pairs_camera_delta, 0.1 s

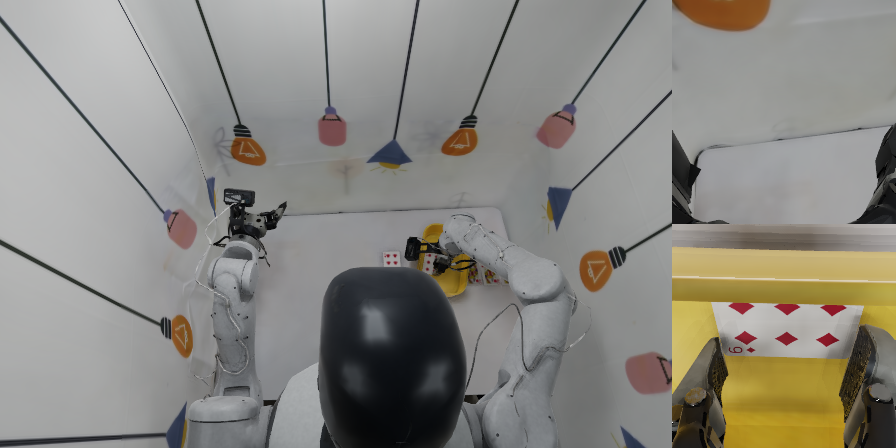R 334 130 1318, -5 43 90, 22 -87 43, 76. L -200 -62 1067, 13 -74 66, 99 9 -9, 120. Camera 1258, -2 -45 -89

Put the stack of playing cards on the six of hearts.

R: position x=+0 y=-6 z=-13 rotation rx=-0.1 ry=+0.0 rz=+0.2 grip=-2
